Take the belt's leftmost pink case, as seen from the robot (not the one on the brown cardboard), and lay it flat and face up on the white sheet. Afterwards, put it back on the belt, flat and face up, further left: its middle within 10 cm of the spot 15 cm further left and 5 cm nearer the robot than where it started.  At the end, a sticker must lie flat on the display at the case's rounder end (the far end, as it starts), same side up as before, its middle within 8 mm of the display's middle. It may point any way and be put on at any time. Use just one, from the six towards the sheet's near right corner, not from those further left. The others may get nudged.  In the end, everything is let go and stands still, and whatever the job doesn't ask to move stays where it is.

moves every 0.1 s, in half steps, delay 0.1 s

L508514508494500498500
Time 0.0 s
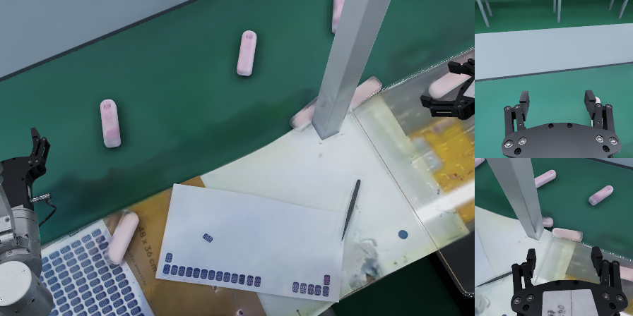C569 R581704359437557553564500577070e631709259 L415705334471528592595498530070e456727210

L517526516489502495500
L537552537475504492500
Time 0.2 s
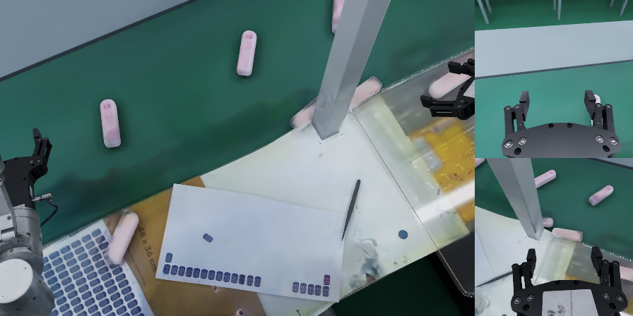C569 R581704359437557553564500577070e631709259 L417707335472532591595497530070e456727212

L548572550465506490500
L562578560462508488500
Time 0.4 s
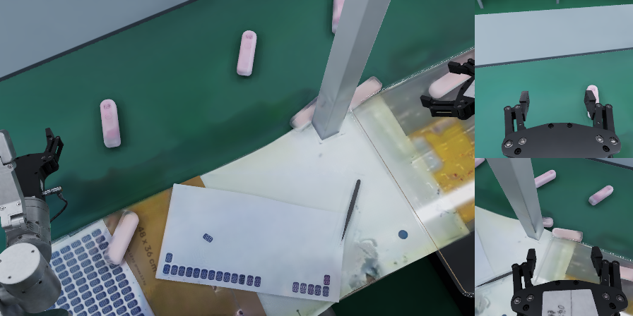C569 R581704359437557553564500577070e631709259 L422716339476545586596498529070e456726219

L562580560459506489500
L565580564461508490500
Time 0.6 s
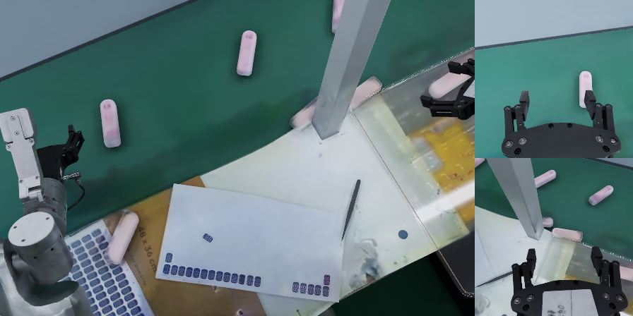C569 R581704359437557553564500577070e631709259 L430726347482561577596496526070e452722228

L553586559457508495500
L542576550460506498500
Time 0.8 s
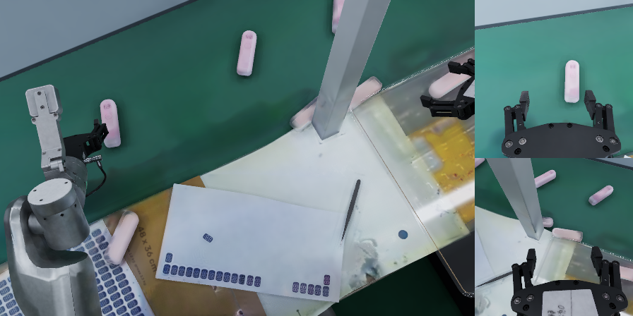C569 R581704359437557553564500577070e631709259 L435734351485570569597497525070e449718234

L537560546468506500500
L527540533478506500500
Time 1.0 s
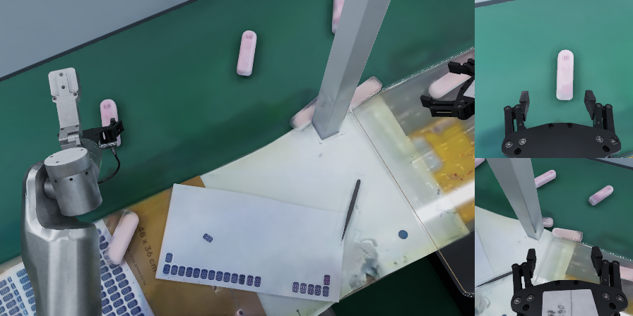C569 R581704359437557553564500577070e631709259 L439741356487578561597499523070e446712241

L519526523486504498500e489466537
L504510510494500500500
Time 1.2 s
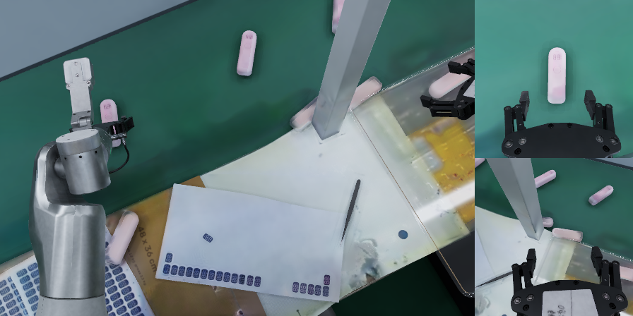C569 R581704359437557553564500577070e631709259 L442744358489582556598499521070e446709245

L497500503
hold
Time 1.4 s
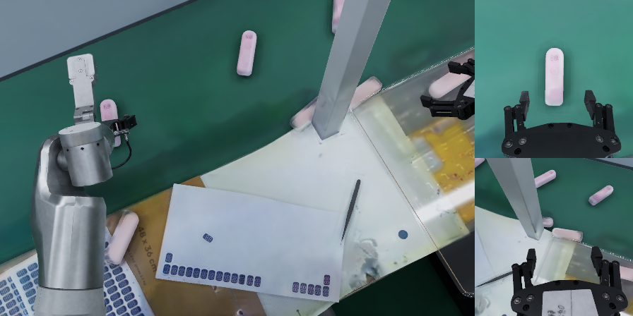C569 R581704359437557553564500577070e631709259 L441744358488582556598500521070e445708246

hold
hold
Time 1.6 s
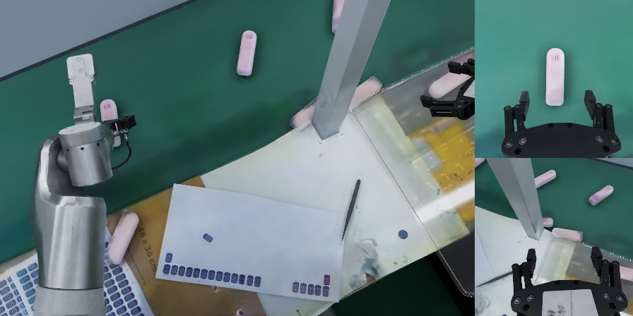C569 R581704359437557553564500577070e631709259 L441744358488582556598500521070e445708246

L499510508500502500481
L496518516500502500481
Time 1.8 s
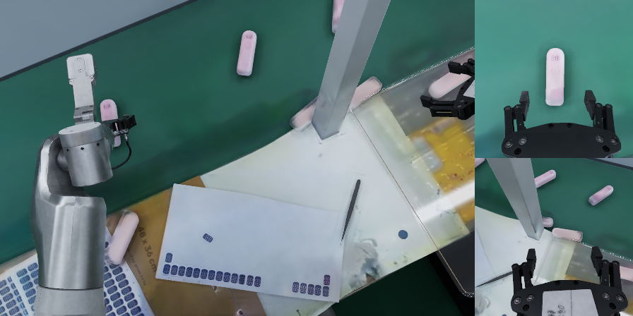C569 R581704359437557553564500577070e631709259 L442744359489582556598499521064e445707246

L489534528499502502488
L488546538499504502500e477456525
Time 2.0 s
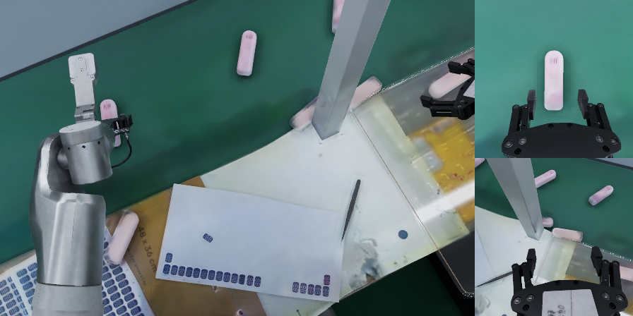C569 R581704359437557553564500577070e631709259 L442749363490582557598498520052e443704248

L489548528e480462522
L483542515
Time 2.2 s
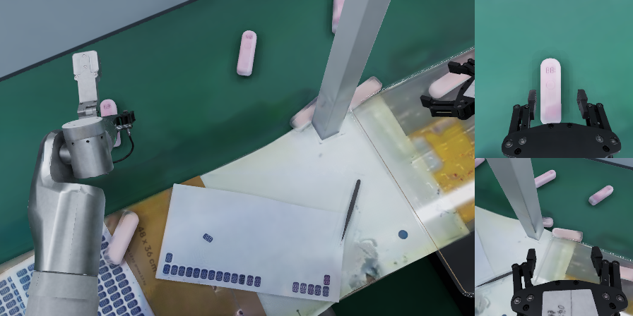C569 R581704359437557553564500577070e631709259 L440753365490582557598499519052e442701250

L493542506
L500542500
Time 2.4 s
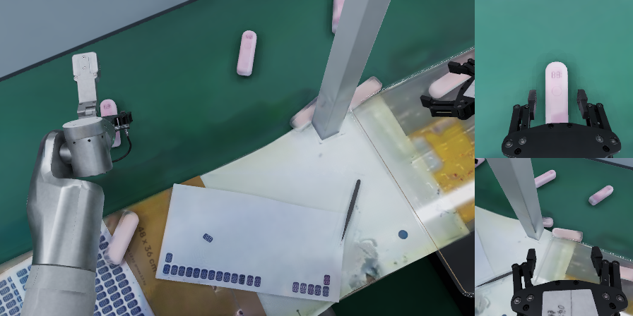C569 R581704359437557553564500577070e631709259 L440757366489582556598500519052e442701250

L501526498500502500469
L501512498498502499469
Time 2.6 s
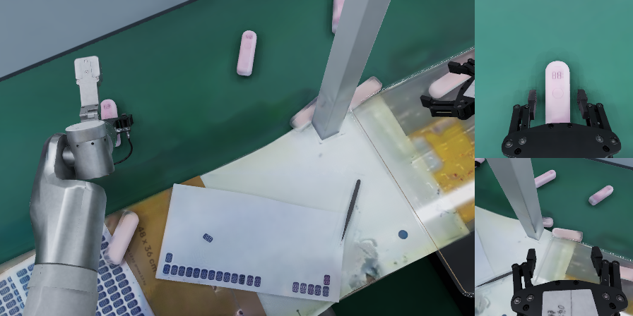C569 R581704359437557553564500577070e631709259 L440760366490582556598500518041e442701250

L498500499500500500479
L498498499499500502492
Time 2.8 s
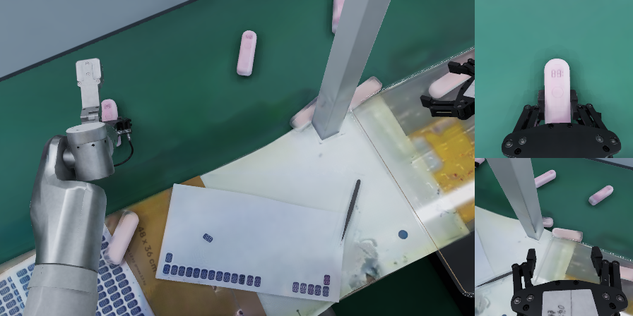C569 R581704359437557553564500577070e631709259 L440760366490582556598500518029e442701250

L500500500500500500492
L499500502500500500492
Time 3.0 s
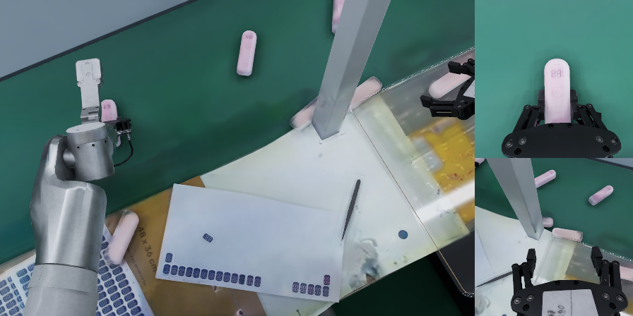C569 R581704359437557553564500577070e631709259 L440760366490582556598500518029e442701250

hold
hold
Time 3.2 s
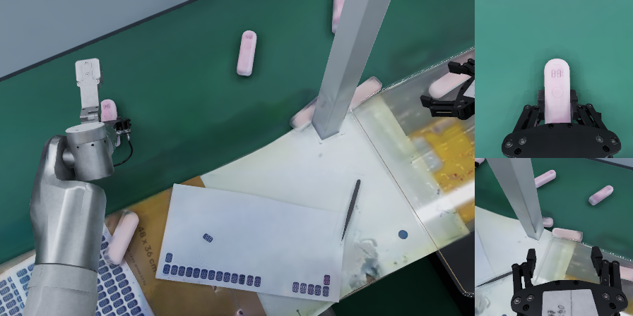C569 R581704359437557553564500577070e631709259 L439760366490582556598500518029e442701250

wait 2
L500480500
L500462500
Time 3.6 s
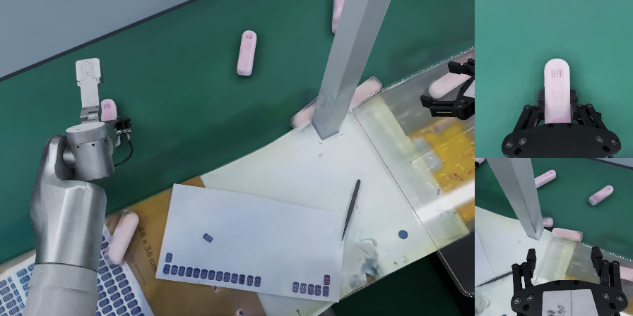C569 R581704359437557553564500577070e631709259 L440759365489583556598500518029e442700251

L522434488503510499490
L543418470502522501490
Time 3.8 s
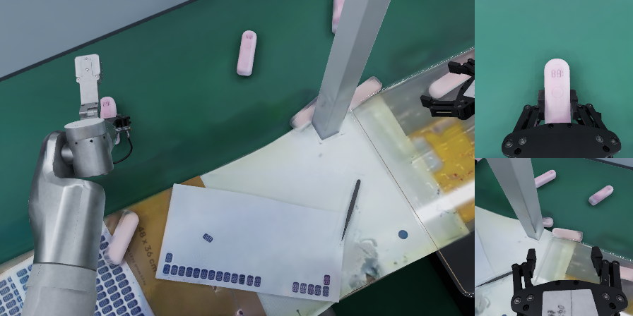C569 R581704359437557553564500577070e631709259 L442753365491582556599500515029e440700249

L573446448502536501490
L594480435503544499490e443490450
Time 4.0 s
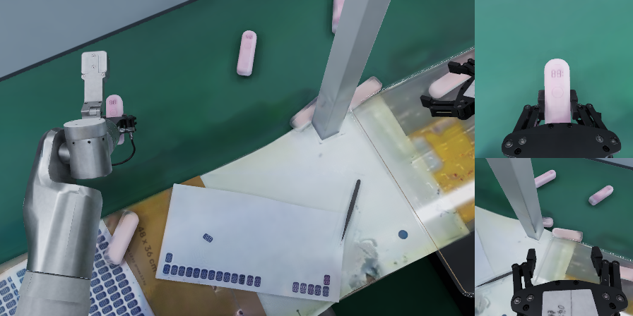C569 R581704359437557553564500577070e631709259 L452745359501582558600499499029e435700244

L602506421498548499490e438478451
L596504421498550504490
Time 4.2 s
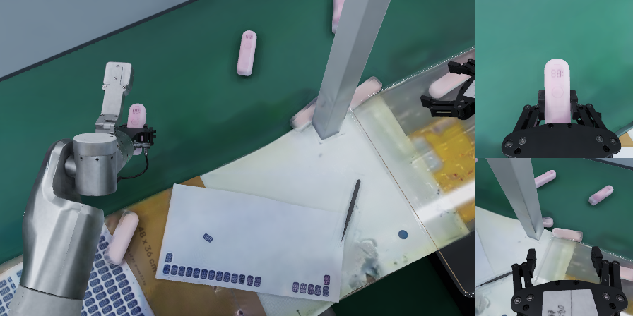C569 R581704359437557553564500577070e631709259 L460746352509582556599499486029e431699241

L599498424501550503490
L601500423501550503490
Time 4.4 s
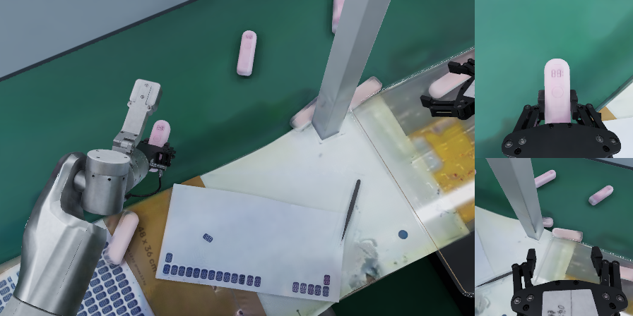C569 R581704359437557553564500577070e631709259 L470746345519582554595499468029e427697238

L599500422499550502490e466458488
L601500423500550500490e470454499
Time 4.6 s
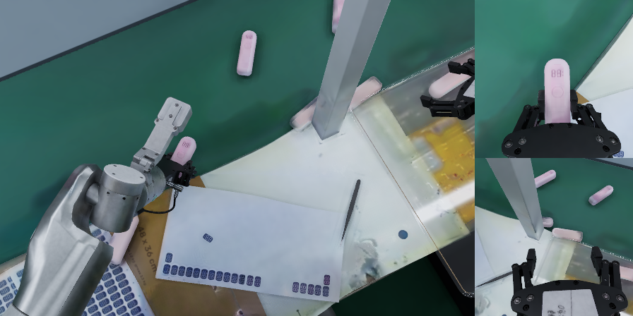C569 R581704359437557553564500577070e631709259 L484746335531582549585499447029e423692236

L596500425501548503490
L599502424499548502490
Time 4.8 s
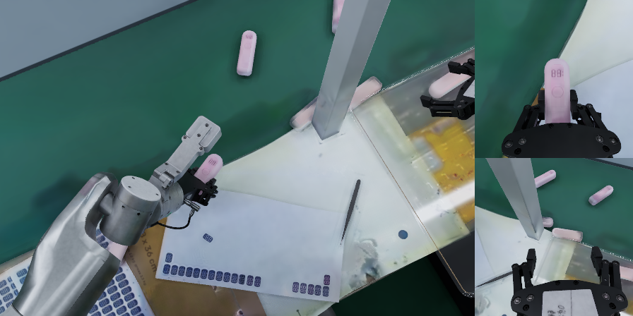C569 R581704359437557553564500577070e631709259 L491746329536582544577500437029e422689236

L603500424500550500490
L602498426500550500490
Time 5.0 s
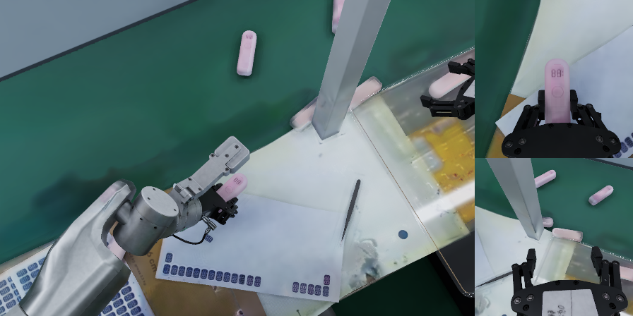C569 R581704359437557553564500577070e631709259 L502746321544582537565500424029e421687238

L593516432500544500490
L581532440500538500490
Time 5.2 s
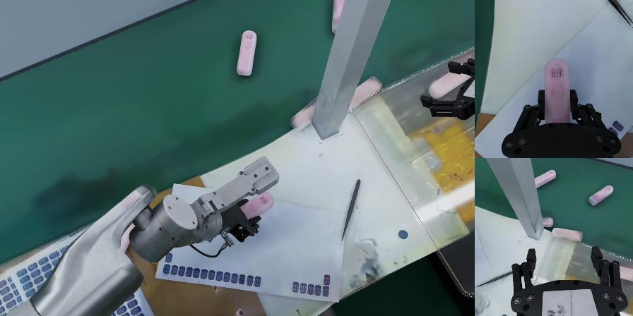C569 R581704359437557553564500577070e631709259 L512747314549582530552500414029e422685241

L547544461499524502490
L520546484499510502490
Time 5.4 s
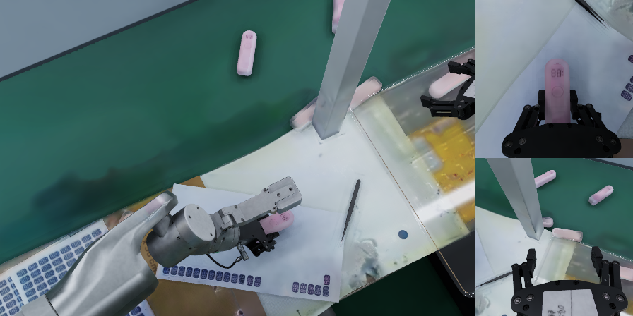C569 R581704359437557553564500577070e631709259 L517751310552582525542500409029e424686243

L502536496
L502524494
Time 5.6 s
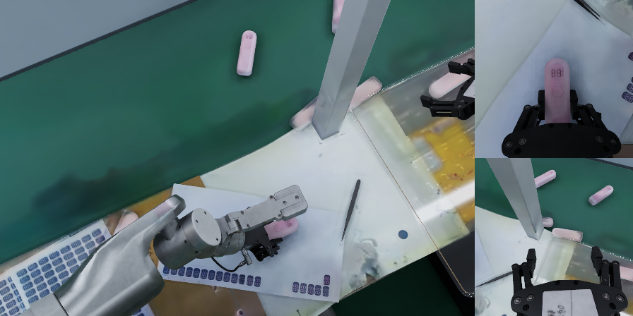C569 R581704359437557553564500577070e631709259 L518755309551582524542500409029e424686244

L501510498501500498517
L503504499501500498517
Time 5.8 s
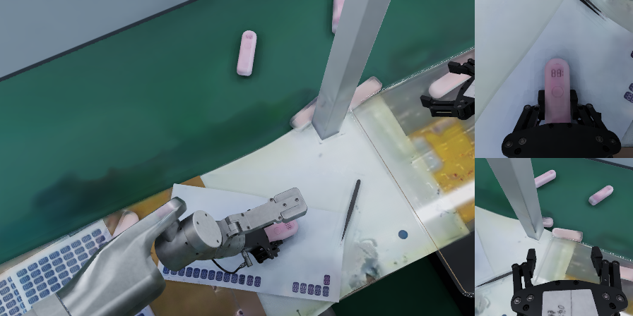C569 R581704359437557553564500577070e631709259 L518756309552582524542500409032e425687243

L500502500498498499513
hold
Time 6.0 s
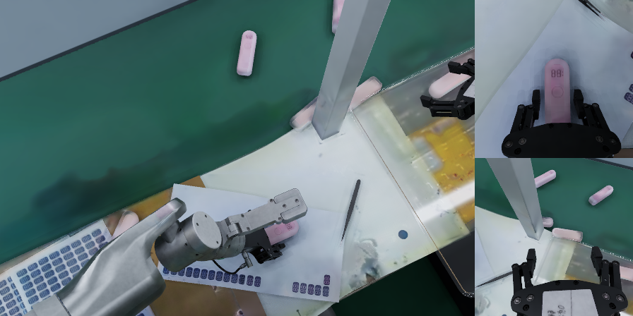C569 R581704359437557553564500577070e631709259 L518756309552582524542500409045e425687243

hold
hold
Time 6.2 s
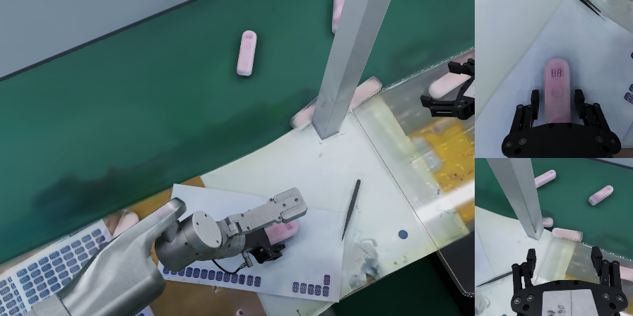C569 R581704359437557553564500577070e631709259 L518756309552582524543499410045e425687243

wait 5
L500472500
L500444500
L505440476502522501500
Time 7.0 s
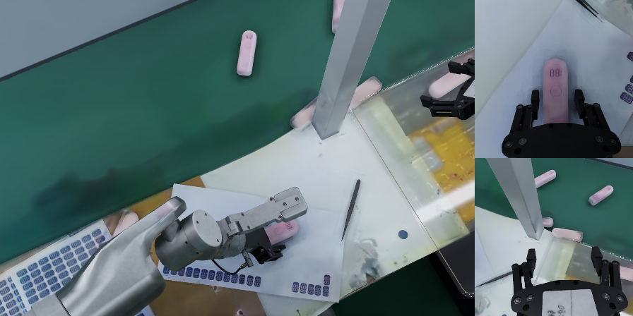C569 R581704359437557553564500577070e631709259 L518752309552582523543499410045e424685244

L510454446502542501500
L508482430504552502500
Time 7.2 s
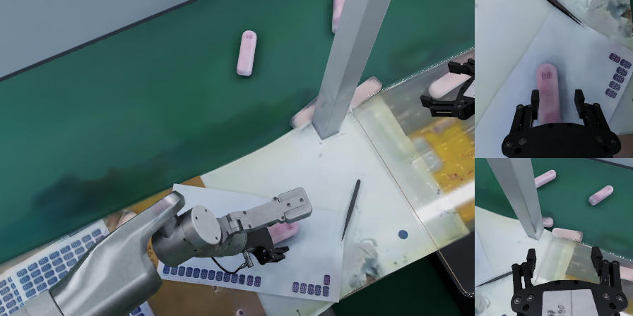C569 R581704359437557553564500577070e631709259 L520747303555582515528499404045e423680245

L507500425502554501500
L507516431499548502482
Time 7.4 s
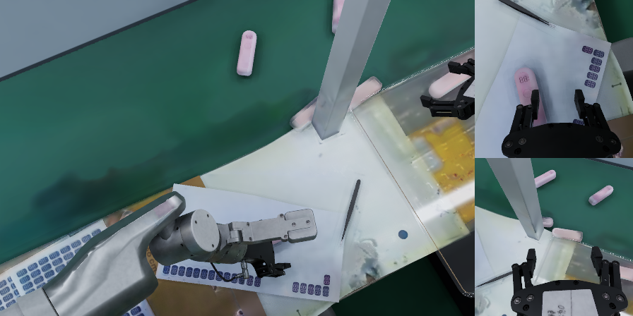C569 R581704359437557553564500577070e631709259 L521746295558581505509500400045e422676246

L507522442501542503482
L505526463499526502488
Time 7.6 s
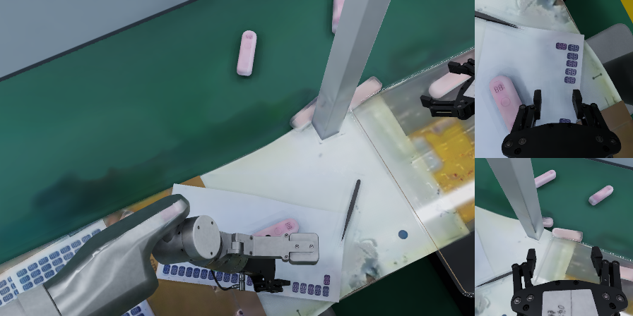C569 R581704359437557553564500577070e631709259 L522748289558582496493500400030e422674247

L501526481499514502500
L499516493
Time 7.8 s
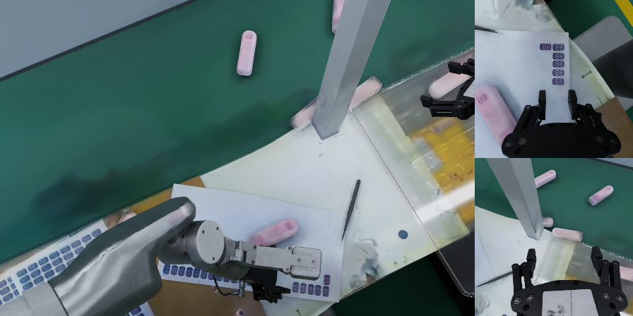C569 R581704359437557553564500577070e631709259 L522751288557582493488500401028e423674248

L500508496e500510496
L499502497e500510496
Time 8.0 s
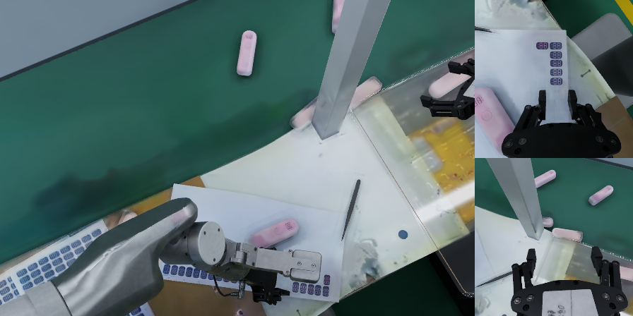C569 R581704359437557553564500577070e631709259 L522752287556582493487500401028e423675248

hold
hold
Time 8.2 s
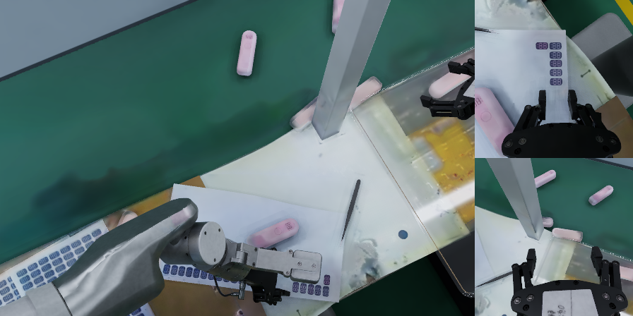C569 R581704359437557553564500577070e631709259 L522752287557582493487500401028e423676248

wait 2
L513508499
L528514496
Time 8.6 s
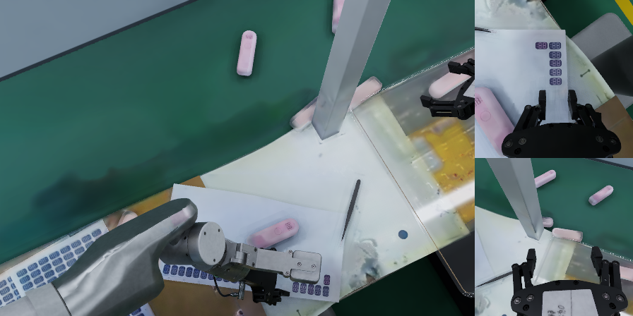C569 R581704359437557553564500577070e631709259 L523752287557582493487500401028e424676248

L535518495
L533520494
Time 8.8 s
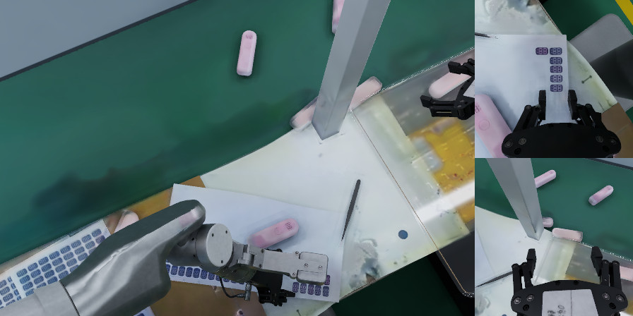C569 R581704359437557553564500577070e631709259 L526754287557582493487500401028e425678250

L520518498
L510514498
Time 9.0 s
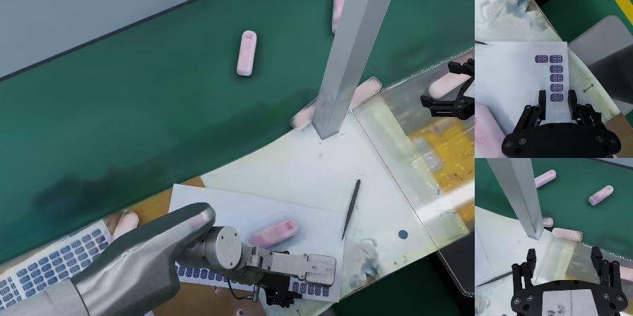C569 R581704359437557553564500577070e631709259 L528755286557582492487500401028e427679251

L502514501
L502514501
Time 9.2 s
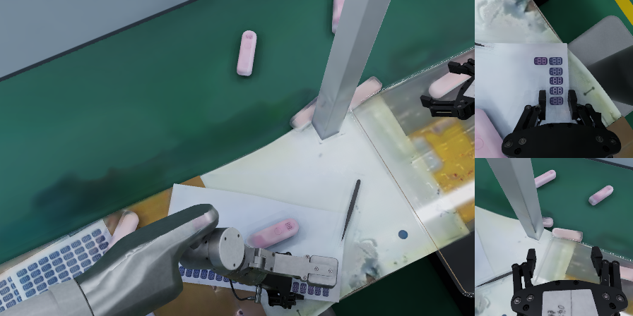C569 R581704359437557553564500577070e631709259 L528757286557582492487500401028e427680251

L502512501
L502512501
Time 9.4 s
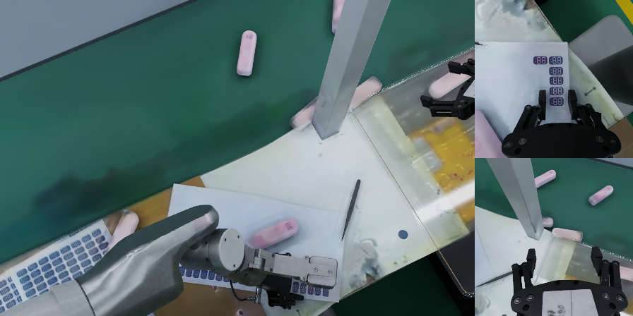C569 R581704359437557553564500577070e631709259 L529758286557582492487500401028e428680251

L500510500500502500485
L498508499500500500485
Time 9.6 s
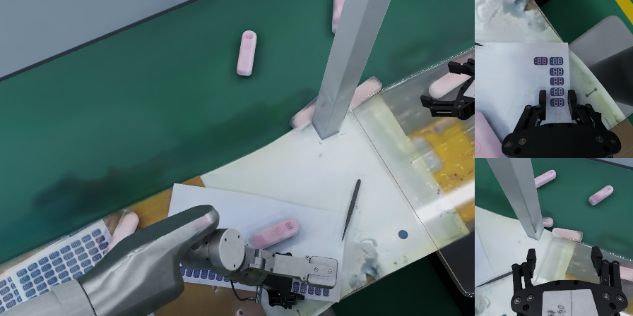C569 R581704359437557553564500577070e631709259 L529758287557582493486501401022e428680251

L497508497499500502490
L497506497
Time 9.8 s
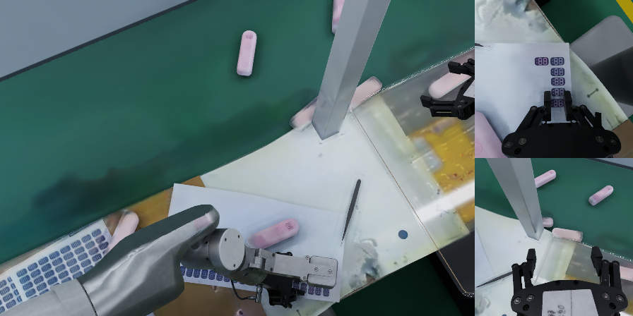C569 R581704359437557553564500577070e631709259 L529758287557582493486501401016e428680251

L497506497
L497506497
L497502497499500502507
L497498497
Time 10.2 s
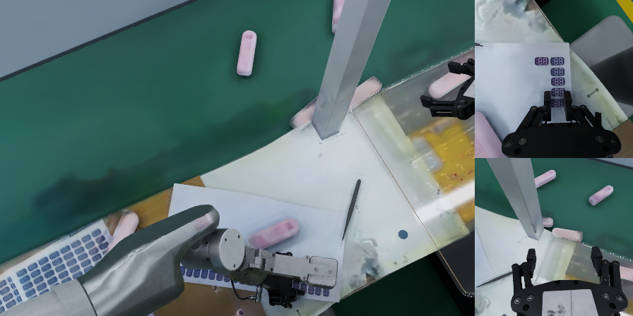C569 R581704359437557553564500577070e631709259 L529758287557582493486501401016e428680251

hold
hold
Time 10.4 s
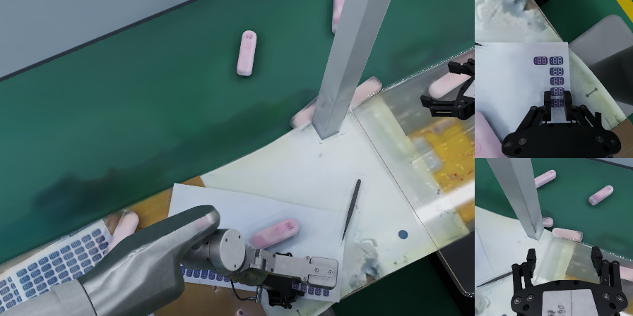C569 R581704359437557553564500577070e631709259 L529758286556582492486500401016e428680251

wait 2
L500482500
L500466500
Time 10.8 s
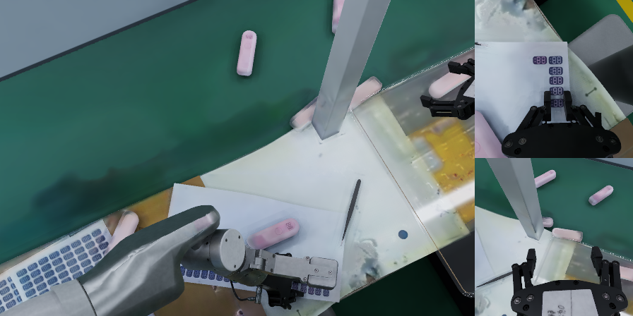C569 R581704359437557553564500577070e631709259 L528757286556582492486499401016e427680251

L501446529501486498500
L497436553501470498500
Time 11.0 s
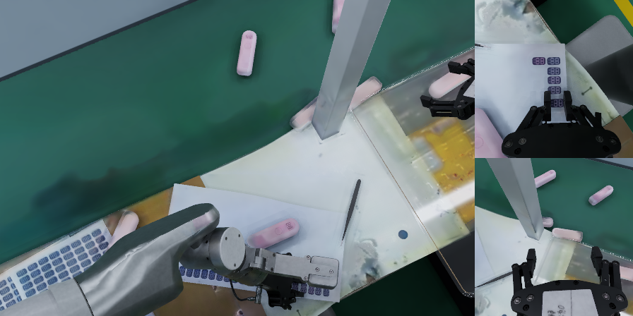C569 R581704359437557553564500577070e631709259 L528752287556582493490499400016e427678251

L494456582503456499500
L494482593503448499500
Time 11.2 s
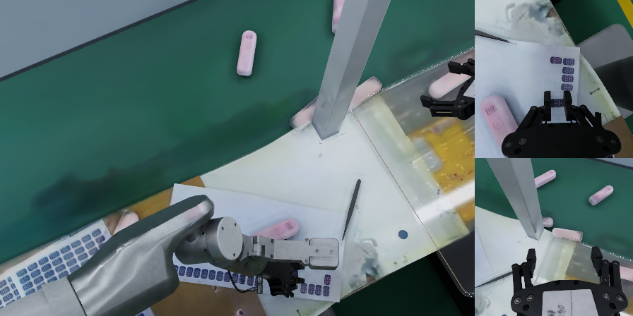C569 R581704359437557553564500577070e631709259 L528747295556582503506500400016e426679250

L494498588501448498500
L498498579501452498500
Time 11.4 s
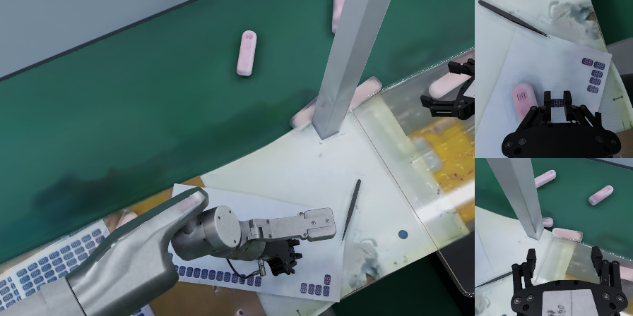C569 R581704359437557553564500577070e631709259 L526747304554583514525500403016e427683249

L500508556501466498500
L504518532499482497500
